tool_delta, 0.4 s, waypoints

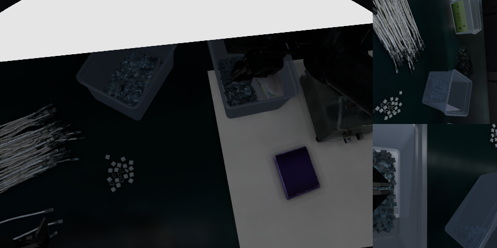R 124 841 390, -45 89 -9, -20 -1 98, 4. L -311 743 67, 11 55 83, 99 1 -14, 107. Camera 920, 0 95 31, 100 0 0

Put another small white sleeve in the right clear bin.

R499499508500499501513
